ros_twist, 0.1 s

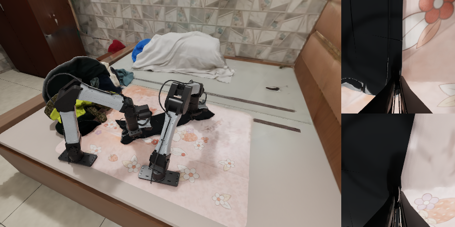R 425 -336 39, 3 0 -100, -79 -62 -2, 9. L 182 -37 43, 8 1 -100, -79 -61 -7, 9. Camera -389 -376 757, 74 17 -65, 23 -97 0

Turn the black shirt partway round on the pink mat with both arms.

right_twist: {linear: {x: 0.075, y: 0.026, z: -0.006}, angular: {x: -0.03, y: 0.00, z: 0.35}}
right_gripper: {position: 0.000}
left_twist: {linear: {x: -0.010, y: -0.058, z: 0.001}, angular: {x: 0.02, y: 0.00, z: 0.30}}
left_gripper: {position: 0.000}
